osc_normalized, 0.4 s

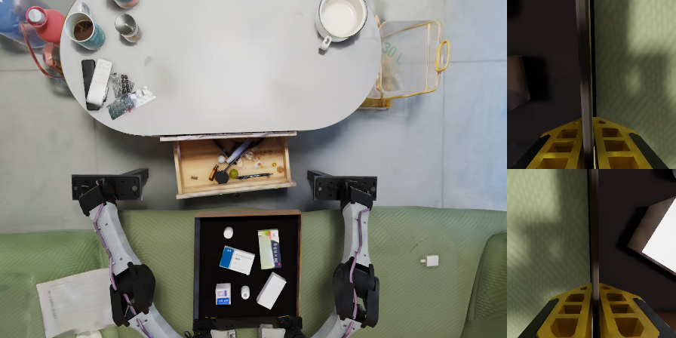R -439 -175 30, -8 21 -97, 100 2 -7, 4. L -446 53 14, -6 -25 -97, -100 -2 7, 4. Camera 151 2 1101, -8 -7 -99, 1 -100 7

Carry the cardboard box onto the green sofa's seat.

[-0.054, -0.014, -0.120, 0.003, -0.008, 0.000, 1.00, -0.056, -0.008, -0.120, -0.009, 0.001, -0.003, 1.00]
